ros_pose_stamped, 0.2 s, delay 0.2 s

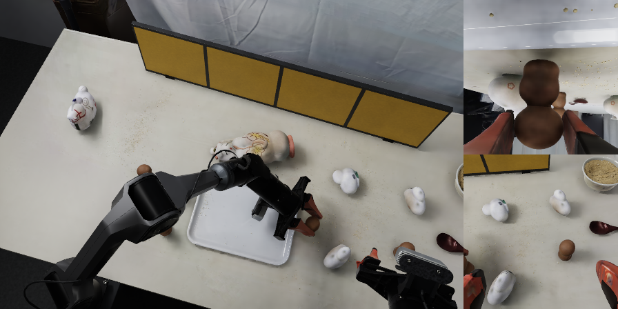R 203 -320 228, 74 -10 -66, -12 -99 2, 99. L 291 -165 63, -19 -81 -56, 98 -20 -5, 38. Camera -8 -48 985, 42 11 -90, 26 -97 0
right_pose: {position: {x: 0.2033, y: -0.3198, z: 0.2282}, orientation: {x: 0.910, y: -0.049, z: 0.410, w: 0.035}}
right_gripper: {position: 0.0992}
left_pose: {position: {x: 0.2913, y: -0.1649, z: 0.0634}, orientation: {x: 0.677, y: 0.568, z: -0.377, w: 0.279}}
left_gripper: {position: 0.0382}

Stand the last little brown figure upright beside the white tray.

right_pose: {position: {x: 0.2032, y: -0.3199, z: 0.2283}, orientation: {x: 0.910, y: -0.049, z: 0.410, w: 0.035}}
right_gripper: {position: 0.0996}
left_pose: {position: {x: 0.2947, y: -0.1764, z: 0.0590}, orientation: {x: 0.671, y: 0.558, z: -0.383, w: 0.304}}
left_gripper: {position: 0.0328}
